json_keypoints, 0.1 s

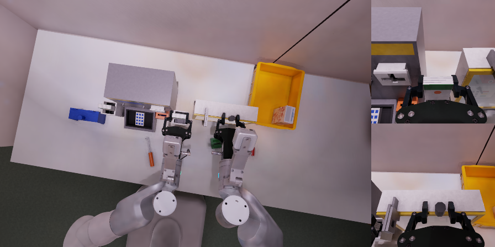R 662 -168 229, 87 0 -49, 0 -100 0, 34. L 652 -15 188, 94 1 -33, 1 -100 0, 44. Camera 605 -44 812, 5 1 -100, 14 -99 0
{"right": {"points": [556.9, -168.3, 287.5, 661.6, -141.1, 229.0, 661.7, -195.1, 229.0]}, "left": {"points": [538.2, -15.8, 227.7, 651.7, -47.1, 188.3, 651.3, 16.8, 188.1]}}

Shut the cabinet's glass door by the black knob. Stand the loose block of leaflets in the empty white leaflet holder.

{"right": {"points": [556.8, -169.4, 288.4, 661.8, -141.9, 230.0, 661.4, -198.4, 230.0]}, "left": {"points": [538.0, -16.2, 224.5, 651.5, -43.0, 185.3, 651.3, 11.0, 185.0]}}
